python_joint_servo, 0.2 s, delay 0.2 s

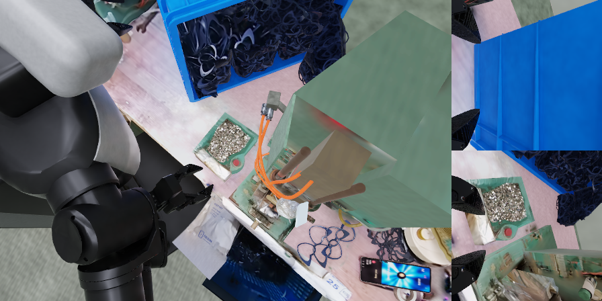R joints 50 -59 39 -144 -27 -6 -61, 184 -184 149, 79 -1 -61, -4 -100 -4, 53. L joints 56 7 50 -161 28 49 -33, 267 341 254, 79 -21 -58, -26 -97 0, 92. Camera 152 -336 1059, 14 20 -97, 82 -57 0
right.servo_j([0.880, -1.032, 0.681, -2.508, -0.472, -0.107, -1.065])
right.gripper.move(0.053)
left.servo_j([0.980, 0.115, 0.875, -2.806, 0.490, 0.858, -0.581])
left.gripper.move(0.092)

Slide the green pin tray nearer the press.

finish()
